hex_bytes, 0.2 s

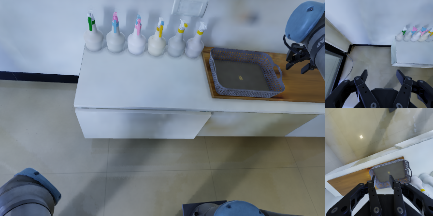R 533 424 482, 14 96 22, -95 7 29, 47. L -426 316 320, -7 88 48, 99 1 13, 88. Camera 734, 14 83 53, 99 -17 0

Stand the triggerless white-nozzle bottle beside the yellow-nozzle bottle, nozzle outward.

done
